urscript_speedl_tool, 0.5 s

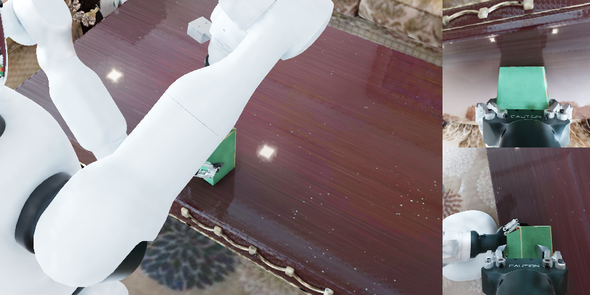R -43 874 776, -23 97 1, 69 15 71, 62. L -30 1010 790, 56 58 59, -72 0 69, 89. Camera 1064, 0 78 63, 100 0 0

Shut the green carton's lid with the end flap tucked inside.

speedl(in_tool([-0.002, 0.003, 0.010, -0.22, 0.00, -0.05]), a=5) # right
rq_move(119) # right
speedl(in_tool([0.001, -0.001, 0.000, 0.00, 0.00, 0.00]), a=5) # left
rq_move(134) # left
